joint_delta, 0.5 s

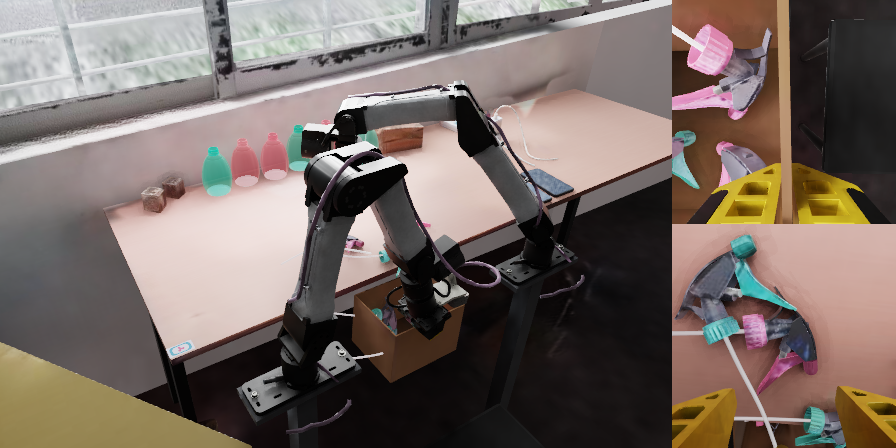R joints 49 129 118 -77 0 42, 293 23 93, 2 2 -100, 12 -99 -2, 59. L joints -89 103 38 -8 1 1, 4 2 -53, -1 -30 -96, -100 0 1, 3. Camera -559 590 739, 71 -45 -55, -54 -84 0

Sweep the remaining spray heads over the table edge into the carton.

R479599631616611413499 L499496501503498500497
